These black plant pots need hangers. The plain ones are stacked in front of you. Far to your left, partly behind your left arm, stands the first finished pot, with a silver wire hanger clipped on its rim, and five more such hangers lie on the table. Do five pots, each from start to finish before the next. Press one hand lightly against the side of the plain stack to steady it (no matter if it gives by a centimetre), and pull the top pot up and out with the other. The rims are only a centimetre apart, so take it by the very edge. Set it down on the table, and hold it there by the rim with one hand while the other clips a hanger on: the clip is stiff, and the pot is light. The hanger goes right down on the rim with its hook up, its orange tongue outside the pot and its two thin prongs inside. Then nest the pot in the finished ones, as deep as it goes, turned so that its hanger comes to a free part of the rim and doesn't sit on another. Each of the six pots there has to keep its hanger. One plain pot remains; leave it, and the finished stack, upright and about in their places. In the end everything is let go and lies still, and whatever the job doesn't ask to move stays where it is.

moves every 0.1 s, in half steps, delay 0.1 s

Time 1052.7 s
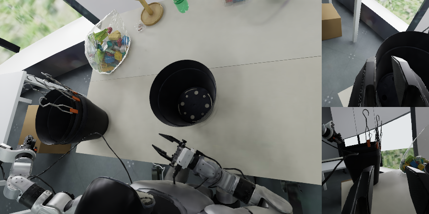C560 R429631266422464551550513586035e507651219 L300609268437539567562474574017e362605214

hold
hold
hold
hold
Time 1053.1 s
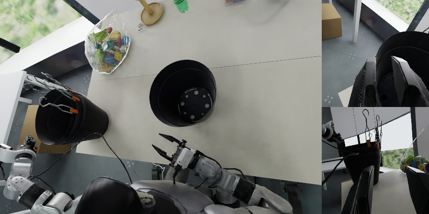C560 R429631266422464551550513586035e507651219 L300609268437539567562474574017e362605214

hold
hold
hold
hold
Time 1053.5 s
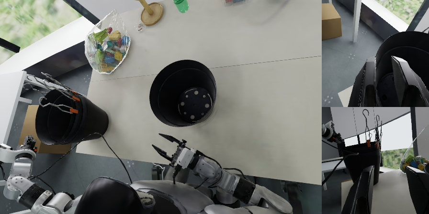C560 R429631266422464551550513586035e507651219 L300609268437539567562474574017e362605214

hold
hold
hold
hold
